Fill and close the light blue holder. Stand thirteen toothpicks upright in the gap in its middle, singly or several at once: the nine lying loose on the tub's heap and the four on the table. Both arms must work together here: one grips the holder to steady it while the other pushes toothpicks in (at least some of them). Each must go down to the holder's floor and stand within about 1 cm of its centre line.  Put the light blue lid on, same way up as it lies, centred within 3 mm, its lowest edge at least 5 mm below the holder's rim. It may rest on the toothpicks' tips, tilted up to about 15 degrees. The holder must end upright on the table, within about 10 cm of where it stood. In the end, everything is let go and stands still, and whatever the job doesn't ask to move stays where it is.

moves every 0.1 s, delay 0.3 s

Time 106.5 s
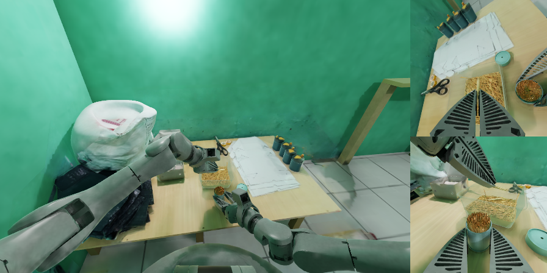C532 R514660376457545578588500548049e614583266 L511641400545574550501556417004e418574296 E500533

L502491485519522515500
L501490486519521515500
L502491484518521515500
L502493484519521516500
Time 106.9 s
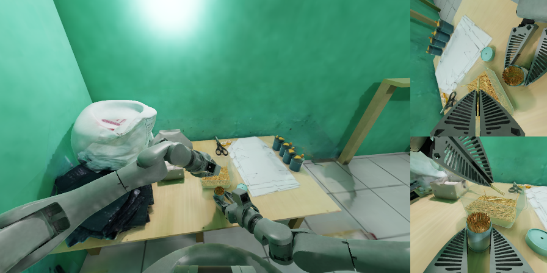C532 R514660376457545578588500548049e614583266 L512638393546570555464571440004e410570294 E500533

L502494484519521516500
L502494484518521516500
L502495485518521517500
L503496485518520517500
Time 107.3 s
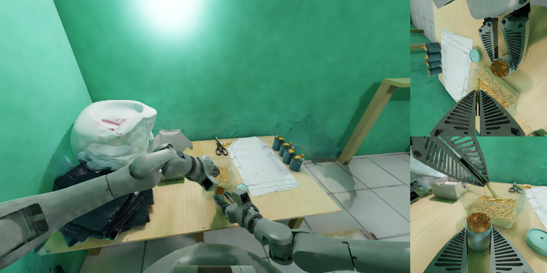C532 R514660376457545578588500548049e614583266 L512636388547566559436571470004e405566292 E500533

L503497486517520517500
L503499486517520518500
L502499488518519519500
L503500488517519518500
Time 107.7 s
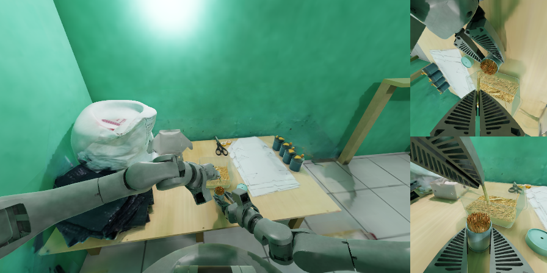C532 R514660376457545578588500548049e614583266 L513634382548562562417555509004e401562291 E500533

L503500490515517516500
L502500492513514515500
L502500493509510510500
L502500495505507507500
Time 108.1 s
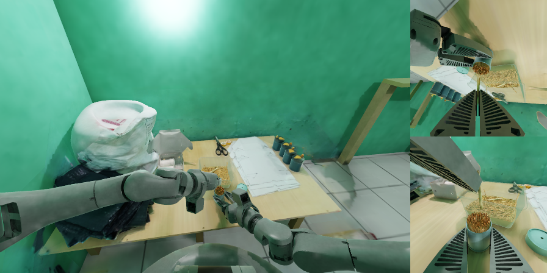C532 R514660376457545578588500548049e614583266 L514634377549559564414521546004e400559292 E500533

L501501497502504503500
L502499499
L502500498
L502500498
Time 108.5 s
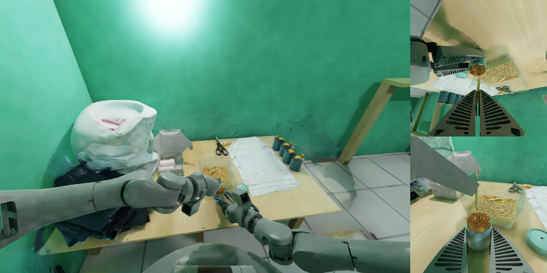C532 R514660376457545578588500548049e614583266 L514634375548558565418503558004e400558292 E500533

L502500499
L502500499
L502500499
L502500498
L502500498
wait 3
L501501500
L501502500
L501505501
L501508501
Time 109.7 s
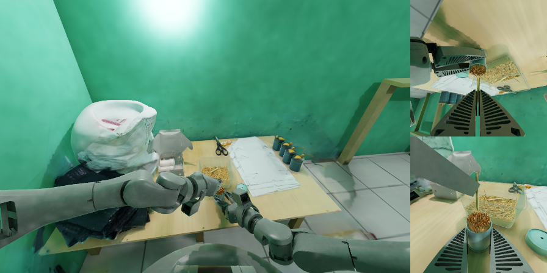C532 R514660376457545578588500548049e614583266 L514634375549558565419502559004e400558292 E500533

L501511500
L500512500
L500514500
L500515500
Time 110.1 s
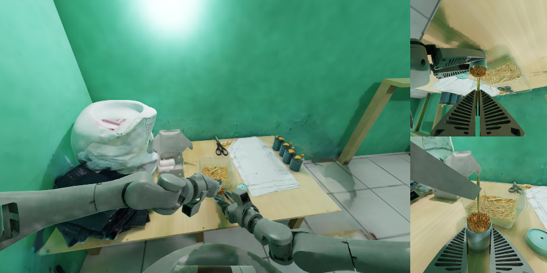C532 R514660376457545578588500548049e614583266 L515636375549558565419502559004e400559292 E500533

L500516499
L500516500
L500513500
L500509500
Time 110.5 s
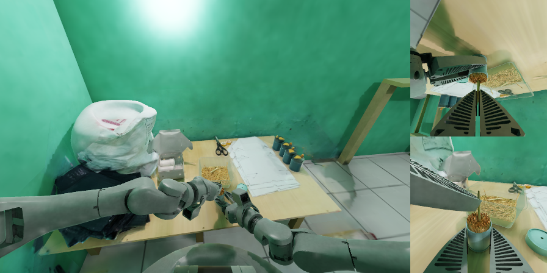C532 R514660376457545578588500548049e614583266 L515641375549558565420502559004e401561292 E500533

L500504500500500500509
L500502500500500500509
L500501500500500500507
hold
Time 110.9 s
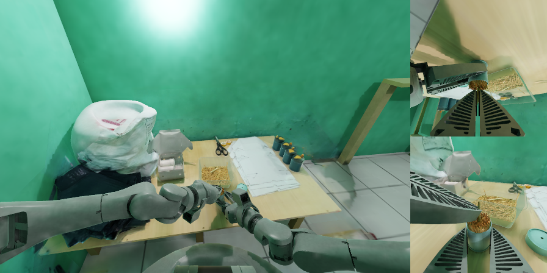C532 R514660376457545578588500548049e614583266 L515645375549558565419502559004e402563292 E500533

hold
hold
hold
hold
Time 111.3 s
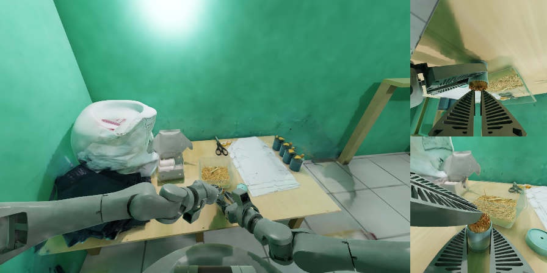C532 R514660376457545578588500548049e614583266 L515646375549558565420502559012e402564291 E500533

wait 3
L499496500498497498512
L499493500495495495512
L498487503490490489507
L496485505487486486500
